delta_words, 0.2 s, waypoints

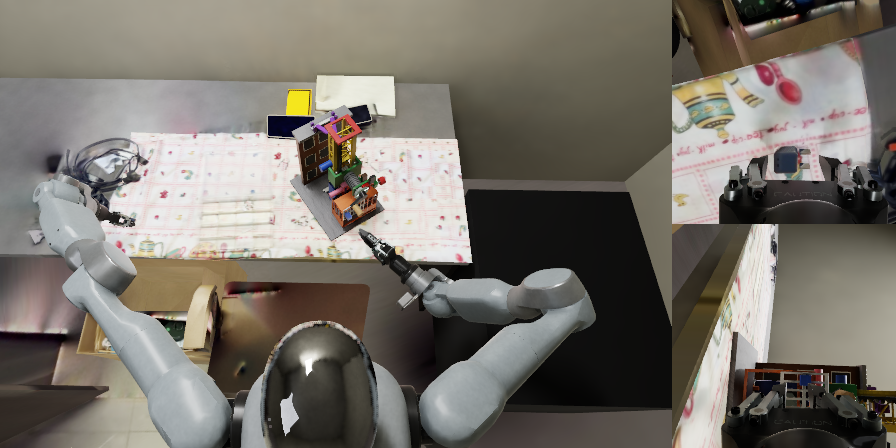R 72 1132 503, -73 -4 68, 2 -100 -5, 25. L -669 1198 571, 7 97 24, -95 0 30, 57. Camera 1221, 0 90 43, 100 0 0

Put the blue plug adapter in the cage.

R up 1 tipaway 0 open 1 L right 1 down 3 away 4 tipaway 0 open 1
